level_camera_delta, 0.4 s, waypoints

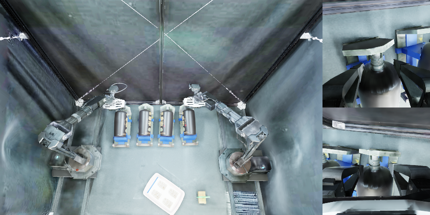R 194 1132 567, -25 95 18, 97 23 11, 49. L -250 1133 554, 31 93 20, 95 -30 -10, 48. Camera 1260, 1 89 45, 100 -1 0

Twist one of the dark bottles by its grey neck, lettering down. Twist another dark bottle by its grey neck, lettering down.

R501503499499500499463 L500502499500500500464
